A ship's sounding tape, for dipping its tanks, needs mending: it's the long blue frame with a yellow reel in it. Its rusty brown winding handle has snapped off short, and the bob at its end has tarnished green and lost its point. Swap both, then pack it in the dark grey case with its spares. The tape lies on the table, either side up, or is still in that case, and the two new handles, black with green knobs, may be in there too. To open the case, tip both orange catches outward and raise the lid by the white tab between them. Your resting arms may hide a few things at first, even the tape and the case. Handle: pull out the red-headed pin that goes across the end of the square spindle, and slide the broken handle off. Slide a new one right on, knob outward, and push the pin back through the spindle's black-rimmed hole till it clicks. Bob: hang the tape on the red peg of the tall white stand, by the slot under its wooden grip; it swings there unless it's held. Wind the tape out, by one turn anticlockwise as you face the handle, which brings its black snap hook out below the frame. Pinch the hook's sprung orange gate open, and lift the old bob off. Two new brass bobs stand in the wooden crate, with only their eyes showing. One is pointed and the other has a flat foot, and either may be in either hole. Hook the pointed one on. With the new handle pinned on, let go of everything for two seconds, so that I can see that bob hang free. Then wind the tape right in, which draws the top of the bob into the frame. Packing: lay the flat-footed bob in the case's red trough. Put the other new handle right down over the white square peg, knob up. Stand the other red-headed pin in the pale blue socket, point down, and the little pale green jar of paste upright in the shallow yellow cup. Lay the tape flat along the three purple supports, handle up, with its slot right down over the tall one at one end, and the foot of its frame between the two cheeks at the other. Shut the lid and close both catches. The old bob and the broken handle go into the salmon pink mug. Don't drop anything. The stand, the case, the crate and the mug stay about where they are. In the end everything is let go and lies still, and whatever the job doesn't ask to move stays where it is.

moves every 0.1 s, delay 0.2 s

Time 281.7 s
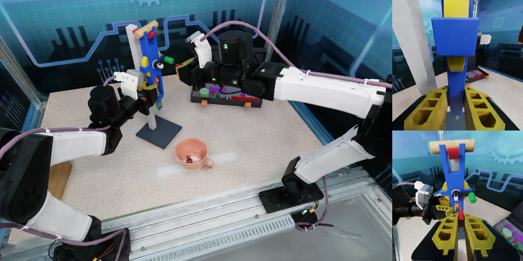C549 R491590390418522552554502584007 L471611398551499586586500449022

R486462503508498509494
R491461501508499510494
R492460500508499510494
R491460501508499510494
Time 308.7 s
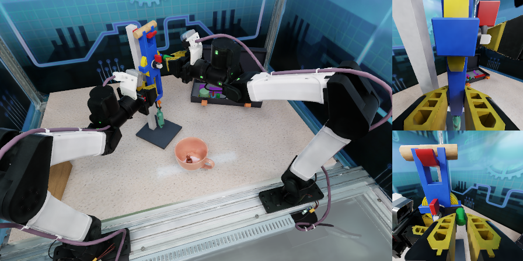C549 R483592404415500552552501585015 L471611398550498587587500450022

R501496499
R501496499
R501496499
R501496499
R501497499
R501497499
R501497500
R501497500
R500497499
R500497499
R500497499
R501497500
R501497500
R501498500501500501520 L499500500500500500522
R500499500501500501520 L499500500500500500522
R500500500501500501516 L498500501500499500519
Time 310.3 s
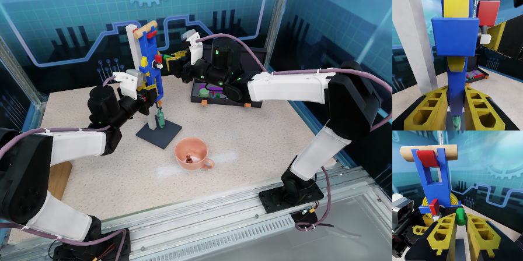C549 R484591404415500552552501585016 L471611398551498586586500449023

R498513501497500497500 L489488507502495497500
R496525503495500493500 L487483508504493496500
R495531504493500492500 L488482508504494496500
R495531504493500492500 L490482507504494496500
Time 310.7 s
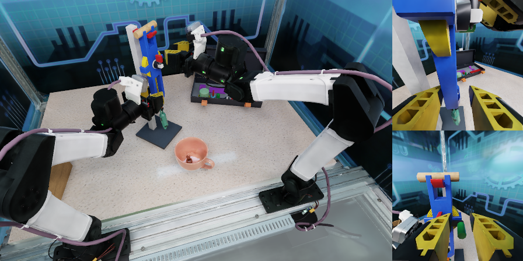C549 R485583403415489552552500585034 L474615396555503583583501444043

R495531504493500492500 L491483507504495496500
R495530504493500492500 L492483506504495497500
R495530504493500492500 L493484505504496498500
R495527504494500493500 L495488503504497499500
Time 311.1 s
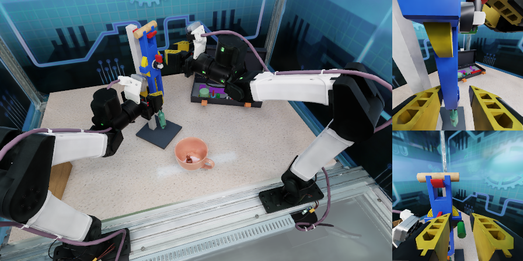C549 R485584403415490552552500585034 L473615396554503584584499446043

R497520503496500494500 L497491501503499499500
R499510501498500497500 L499494499
L500496499
R500497499 L501498499
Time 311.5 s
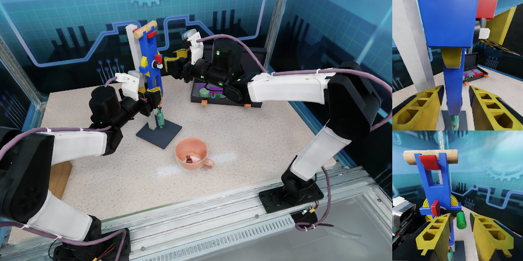C549 R484591404415498552552501585034 L472612398551500586586499449043

R500496500 L501498499
R500496500 L501498499
R501497500
R500497500
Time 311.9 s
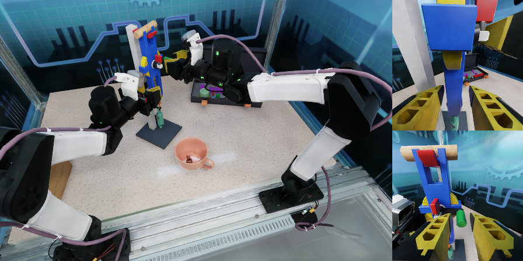C549 R484592404415499552552501585034 L472611398551499586586500449043

R500497500
R500496500
R500497500
R500497500
R500497500
R500497500
R505496497 L498501494
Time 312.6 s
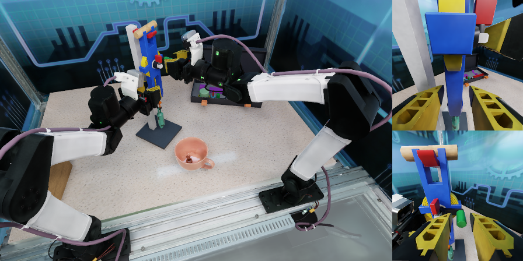C549 R484592404415499552552501585034 L472611398551499586586500449043

R510495494 L495501490
R514496491 L492503485
R518492488 L490510483
R522491485 L489521478495501501500
R525495484501499501500 L488525475493502502500
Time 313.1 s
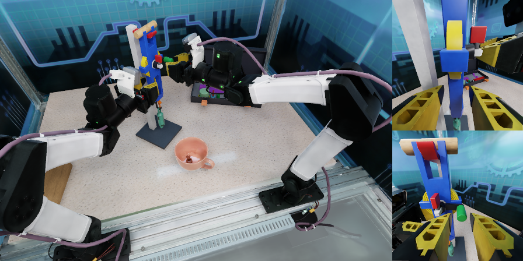C549 R485594403415501552552502585034 L470606396550494586587501450043

R515512486500498498500 L492532480493503502500
R504526489498497495500 L497537487492504503500
R497529491498496495500 L502540493491504503500
R493532492498496494500 L502542496492504503500
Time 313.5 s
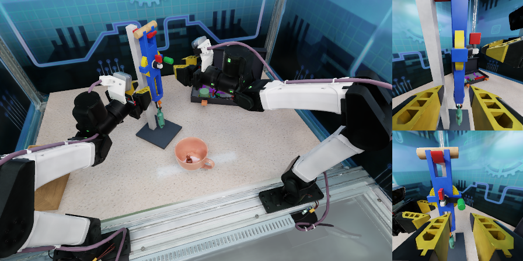C549 R491595399415501553553502585034 L465606390549493587587502451043

R490536493499496494500 L502544499493504503500
R489533493500496495500 L502544500493503503500
R487535492500495495500 L502544499493503503500
R487533492500495495500 L502541498495504503500
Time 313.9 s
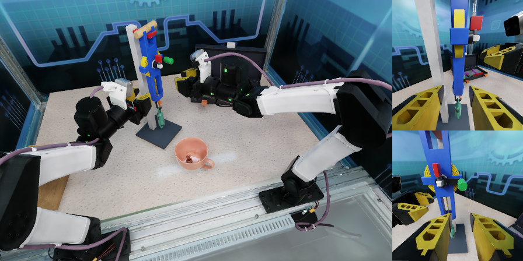C549 R490607398415509552552502585034 L465613390551497586586500449043

R488527493501496496500 L502538497495504503500
R488530492501495496500 L502540497494504503500
R488532492501495496500 L503539496495504503500
R489529493501496496500 L502538496495504503500
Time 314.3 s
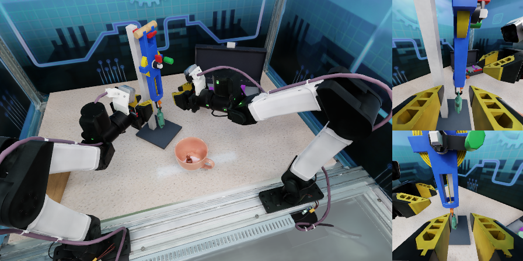C549 R487619397415517549550502587034 L465620391552500586586500448043

R488531492500495496500 L502534495495503503500
R488529492501496497500 L502525494496503503500
R490523493501496498500 L502521494497503503500
R492521494502497499500 L502522494496503503500
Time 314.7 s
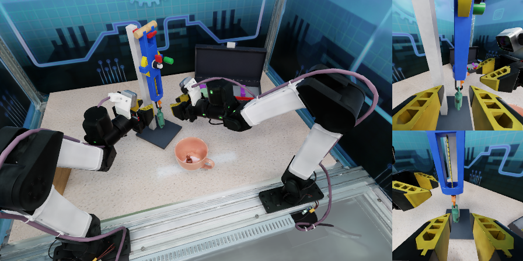C549 R485631396415524546548501588034 L465624391553501585585500447043

R494515497503497501500 L502523494495502502500
R495509497503498501500 L501525494494502502500
R495509497503498501500 L501522495495502502500
R495507497503498502500 L501513497497501502500
